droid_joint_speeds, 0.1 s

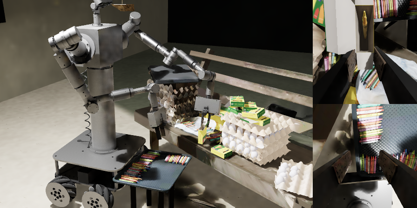R joints 122 -123 -103 -71 -13 88 42, 373 -52 55, 24 -8 -97, -5 -100 7, 51. L joints 20 99 -40 -29 -75 67 61, 602 94 103, -4 -26 -96, -99 13 1, 28. Camera 940 -1675 884, -32 88 -34, 94 35 0

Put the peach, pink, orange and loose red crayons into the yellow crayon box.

[-0.10, 0.10, 0.18, 0.45, 0.26, 0.04, -0.21, 0.35, 0.00, 0.00, 0.00, 0.00, 0.00, 0.00, 0.00, 0.69]
